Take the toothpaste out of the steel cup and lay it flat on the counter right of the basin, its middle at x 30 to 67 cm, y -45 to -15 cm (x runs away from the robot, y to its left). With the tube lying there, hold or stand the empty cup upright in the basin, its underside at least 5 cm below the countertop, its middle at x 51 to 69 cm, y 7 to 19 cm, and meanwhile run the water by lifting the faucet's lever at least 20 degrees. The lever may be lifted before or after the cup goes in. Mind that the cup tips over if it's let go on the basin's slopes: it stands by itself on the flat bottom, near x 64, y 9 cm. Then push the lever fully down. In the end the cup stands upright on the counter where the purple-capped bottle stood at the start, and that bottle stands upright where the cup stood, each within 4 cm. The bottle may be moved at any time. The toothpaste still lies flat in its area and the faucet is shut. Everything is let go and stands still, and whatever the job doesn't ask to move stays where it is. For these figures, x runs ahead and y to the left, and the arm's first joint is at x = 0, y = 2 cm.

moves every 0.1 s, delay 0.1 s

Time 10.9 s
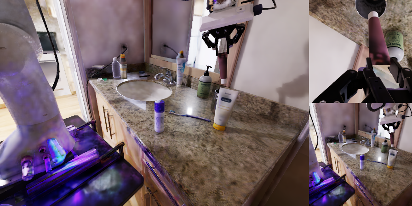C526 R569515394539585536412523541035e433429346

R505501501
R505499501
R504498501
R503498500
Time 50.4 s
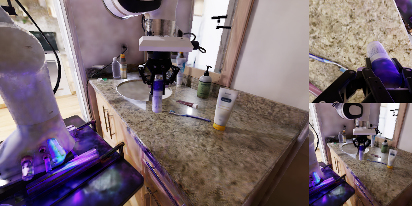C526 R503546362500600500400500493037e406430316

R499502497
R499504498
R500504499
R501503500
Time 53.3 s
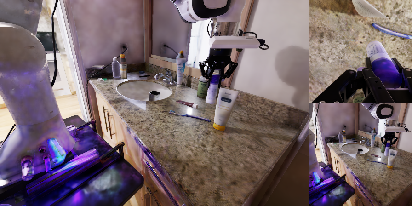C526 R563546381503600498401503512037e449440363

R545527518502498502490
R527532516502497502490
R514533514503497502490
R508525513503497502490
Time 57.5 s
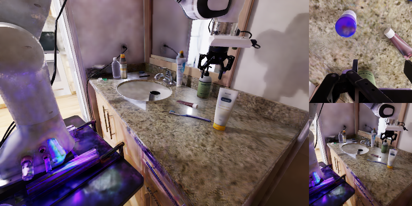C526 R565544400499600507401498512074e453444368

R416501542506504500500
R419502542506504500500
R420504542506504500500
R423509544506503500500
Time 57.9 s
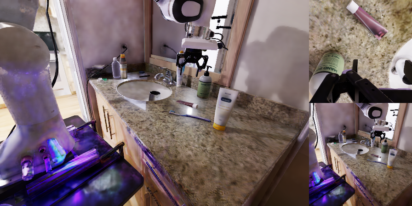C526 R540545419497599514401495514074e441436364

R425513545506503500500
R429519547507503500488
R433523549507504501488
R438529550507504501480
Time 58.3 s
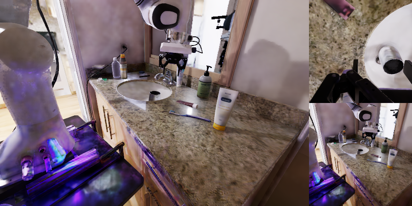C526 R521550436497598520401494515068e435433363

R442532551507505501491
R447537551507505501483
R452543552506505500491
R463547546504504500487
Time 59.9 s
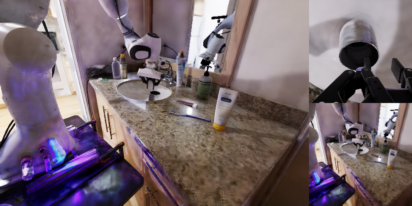C526 R494582471496595531403489520040e438447386

R499501498
R499502497
R499502497
R499502497
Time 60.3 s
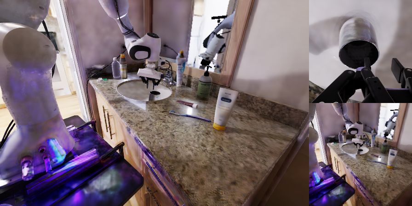C526 R494582472496595532403489520040e438447386

R499501497
R499501498
hold
hold
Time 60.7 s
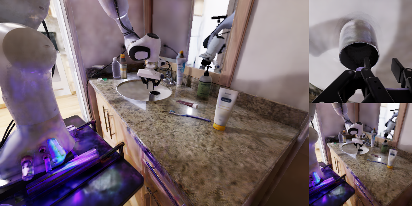C526 R494583471496595531403490520040e438447386

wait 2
R499509504
R499518508
R499529512
R500537515
R503538517
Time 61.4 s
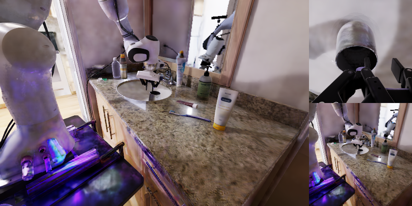C526 R492587472496595531403490520040e439449388

R505535518
R507524516
R507513513
R506505510
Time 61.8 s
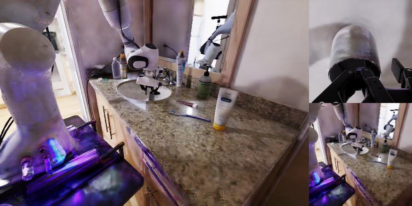C526 R492596474497595530403490520040e442454393

R505500509
R504499507501500500460
R503500507501500500460
R503501505501500500462
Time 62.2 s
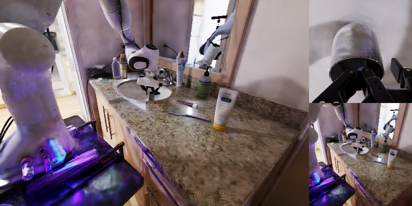C526 R493596475497595531403490520029e442455394

R502502504501499500480
R501503502500499500494
R501503501500500500494
R500502500500500500494
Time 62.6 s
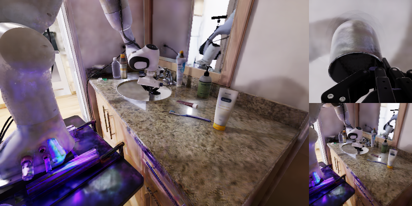C526 R493596477497595532402490520006e442455393

R499502500
R499502499
R499502499
R499502499
R497492496
R494482494
R486469484500500499494
R478456475501500498494
R471436462502500497494
R467420453503500496494
R470412450502500497494
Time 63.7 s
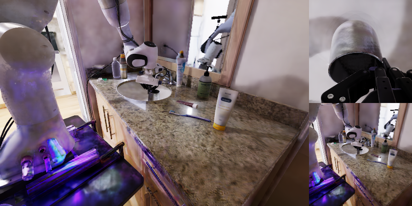C526 R491590473498594533402491520006e440450389

R475411450
R482425456
R484441462
R486462471
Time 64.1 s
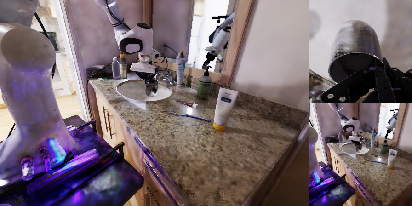C526 R487569465501594535402494519006e431437374

R488478478
R489488483
R490491486
R491490488
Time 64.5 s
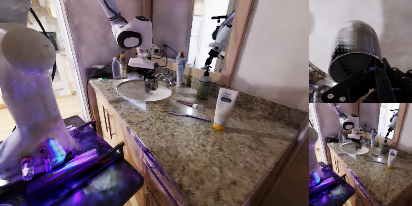C526 R486564461501593536402494519006e428434368

R492489489
R493488491
R494487493
R496489495
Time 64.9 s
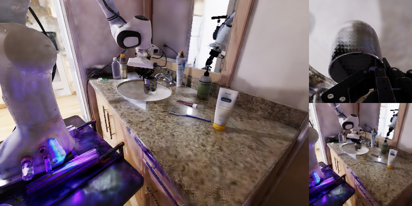C526 R485564459500594534402494519006e427433367

R498493497
hold
R501502501
R502504502
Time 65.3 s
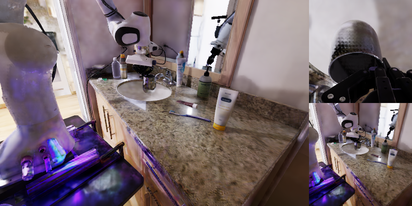C526 R484561458500594534402493520006e426431364

R503504503
R503504503
R503504503
R503504503
R503504503
R503503503
R503503503
R503501504
R503500504
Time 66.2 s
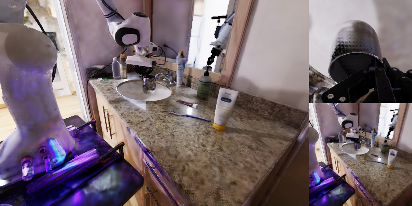C526 R483562458500594534402493520006e426431364

R502500503
R501500501
R501500500
hold
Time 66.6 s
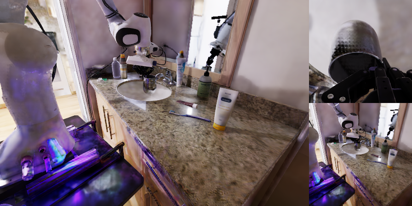C526 R484562458500594534402493520006e426432364

hold
R502490493
R503480487
R505464472
R505449458
R502445438501499501494
R498447421501498502494
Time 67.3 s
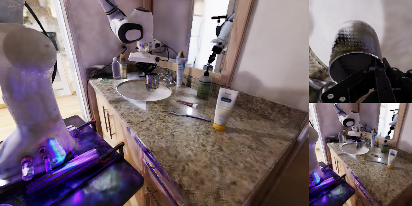C526 R489555454502594533402496519006e425430359

R493461409501497502494
R490475404501495502494
R488486404502494502494
R488492406502494502494
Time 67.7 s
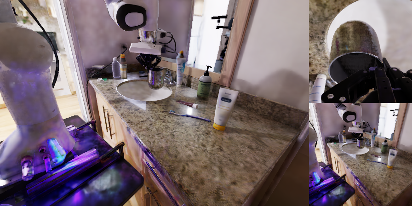C526 R493545431501594533402495518006e417427340

R488494409502493501494
R489494412502493501494
R489493414503493501494
R489492416503493501494
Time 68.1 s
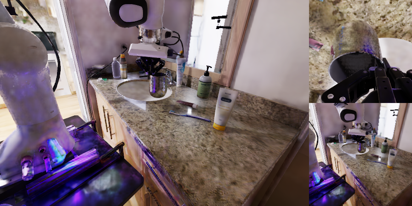C526 R496545403499595532401495514006e409427326

R489492418503493501494
R489492420504493501494
R489493424504493500494
R490495428504493500494
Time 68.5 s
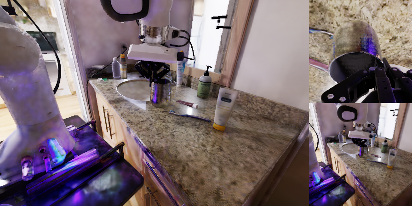C526 R498544376497595531401494509006e400430317

R489503442504494500494
R489510456504495500494
R488521477503495501494
R488530492502496501494
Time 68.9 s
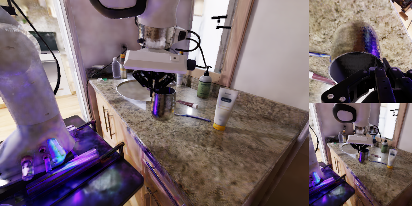C526 R499546356497595532400494506006e396432314

R489531501502496501494
R492530504501497500494
R494525506
R495521507
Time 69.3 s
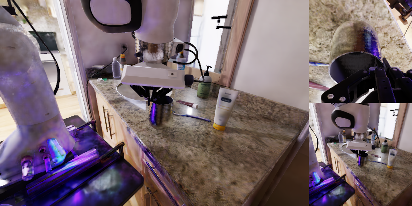C526 R497553354496594533400494504006e398431314

R495514507
R495509508502498501494
R495505508503499501494
R495504509503499501494
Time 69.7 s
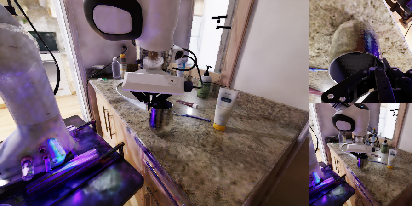C526 R497556353495595531400494504006e401430315

R496503509503499500494
R496503509503499500494
R496503508503499500494
R496503505
R497502503
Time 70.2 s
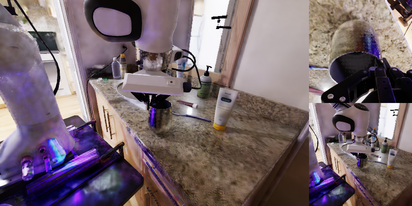C526 R496557355495594533400494503006e402430315

hold
hold
hold
hold
R500499500500500500534
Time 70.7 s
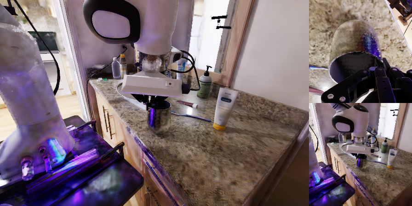C526 R496558355495594534400494502006e402430315

R500498500500500500534
R500498500500500500534
R500498500500500500520
R500498500500500500507
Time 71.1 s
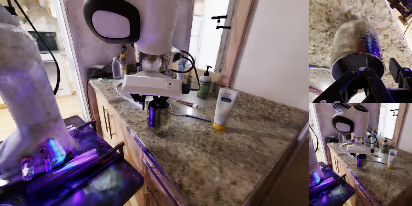C526 R496558355495594534400494502033e402430315

hold
R501487496
R502475491
R502456484500500500515
R501440478500500500515
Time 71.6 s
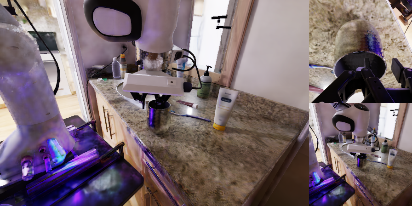C526 R497555355495594534400494502040e400431314

R500429473500500500537
R498424470499501500524
R496436473498501500532
R495450476497502500519
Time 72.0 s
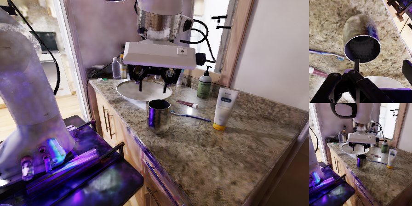C526 R499537349495593537400494501074e392433312

R494472483496502501510
R493488488495501502500
R493497491495501502500
R493499491495501502500
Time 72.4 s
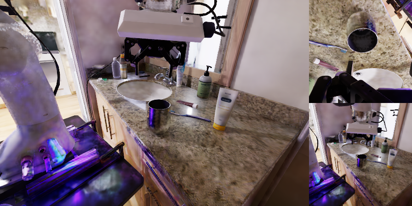C526 R499527346496592538400495501088e386436310

R494499491495501502500
R494500491495501502500
R495498493496501501500
R496498495
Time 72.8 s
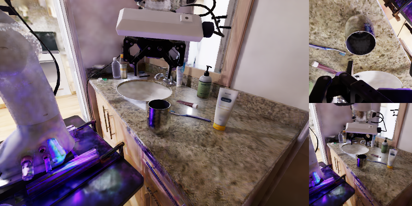C526 R498527345495593536400494501088e386436310

R498497497
R498498498
hold
hold
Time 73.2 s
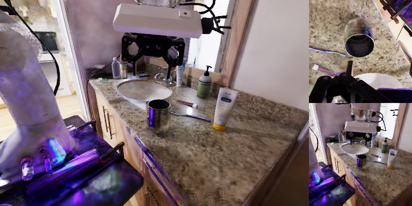C526 R498527344495594534400494502088e385436310

hold
hold
R500502501
R500502501
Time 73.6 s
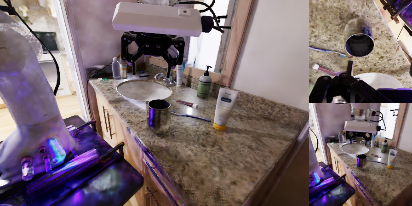C526 R498526344495594534400494502088e385436310

R500502501
R500502501
R500502501
hold
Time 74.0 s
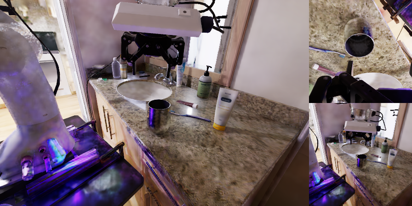C526 R498526344495594534400494502088e385436310

hold
hold
hold
hold
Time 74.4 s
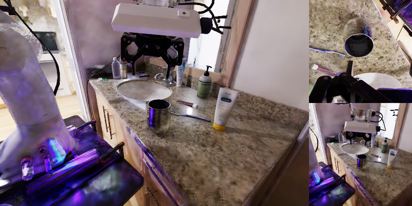C526 R497527344495594534400494502088e385436310

hold
hold
hold
